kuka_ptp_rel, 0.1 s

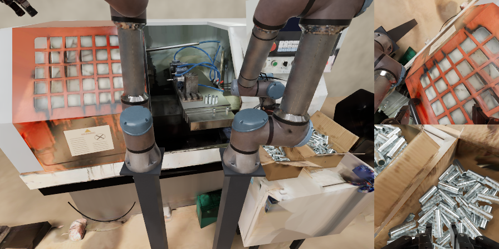R joints -95 -91 -149 -41 75 -47, 235 -431 157, -20 -24 -95, -71 71 -2, 28. L joints 17 -85 -62 -146 72 144, 121 545 713, 41 -26 -87, 53 85 0, 88. Camera -564 13 732, 84 1 -55, 1 -100 0

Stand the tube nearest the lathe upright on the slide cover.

R: PTP_REL {A1 0.03, A2 -1.65, A3 -0.20, A4 1.87, A5 -0.05, A6 0.08}
R: GRIP(27.8)
